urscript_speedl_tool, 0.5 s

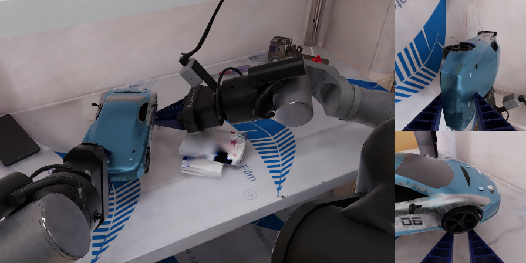R -87 501 663, -94 30 17, 18 -1 98, 20. L -145 454 466, 4 45 89, 2 -89 45, 42. Camera 553, 0 63 78, 100 0 0

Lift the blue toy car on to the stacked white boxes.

speedl(in_tool([-0.062, 0.045, -0.183, -0.25, 0.00, 0.09]), a=5) # right
rq_move(206) # right
speedl(in_tool([-0.145, 0.012, 0.035, 0.01, -0.24, 0.12]), a=5) # left
rq_move(248) # left
